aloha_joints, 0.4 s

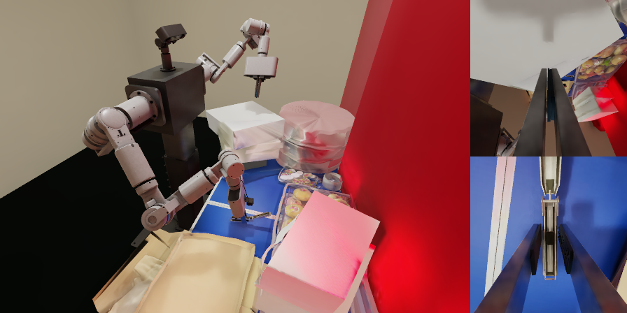R joints -50 72 54 -99 35 108 25, 443 -246 40, 21 6 -98, 28 -96 0, 19. L joints -55 49 25 -106 -146 68 -140, 344 233 404, 4 -50 -87, 100 -5 8, 0. Camera 634 -874 803, -29 77 -56, 94 35 0
[-0.967, 0.848, 0.440, -1.852, -2.554, 1.180, -2.445, 0.00, -0.869, 1.256, 0.947, -1.721, 0.605, 1.891, 0.432, 0.21]

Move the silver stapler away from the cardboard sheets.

[-0.967, 0.848, 0.440, -1.852, -2.554, 1.180, -2.445, 0.00, -0.836, 1.503, 0.847, -1.601, 0.431, 1.912, 0.677, 0.18]
